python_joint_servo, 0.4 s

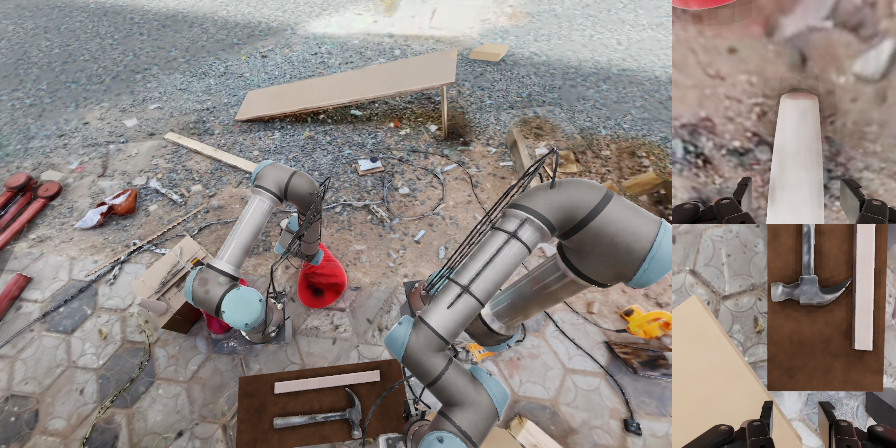R joints 219 -106 123 -106 -89 -141, -331 -115 608, 0 -3 -100, 100 1 0, 40. L joints 59 -8 111 -204 -69 -60, 532 244 38, 34 21 -91, -52 85 0, 73. Camera -194 35 1471, 46 -3 -89, -10 -99 -2
right.servo_j([3.822, -1.848, 2.149, -1.852, -1.546, -2.463])
right.gripper.move(0.040)
left.servo_j([1.025, -0.145, 1.930, -3.559, -1.200, -1.048])
left.gripper.move(0.073)

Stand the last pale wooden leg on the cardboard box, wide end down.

right.gripper.move(0.039)
left.servo_j([1.031, -0.115, 1.904, -3.570, -1.208, -1.043])
left.gripper.move(0.034)
